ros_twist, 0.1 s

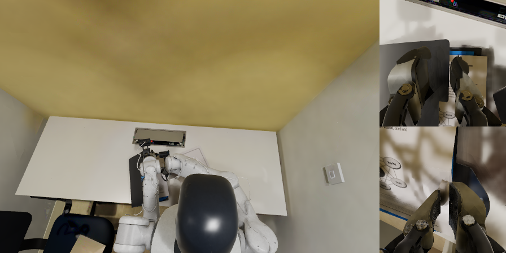R 333 213 60, -5 34 -94, 26 -90 -34, 8. L 438 319 163, 59 28 -76, 29 -95 -12, 20. Camera 75 31 1362, 43 3 -90, 7 -100 0

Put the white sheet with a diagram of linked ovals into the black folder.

right_twist: {linear: {x: -0.010, y: 0.036, z: -0.038}, angular: {x: 0.10, y: -0.10, z: -0.01}}
right_gripper: {position: 0.002}
left_twist: {linear: {x: 0.000, y: 0.000, z: 0.000}, angular: {x: 0.00, y: 0.00, z: 0.00}}
left_gripper: {position: 0.017}
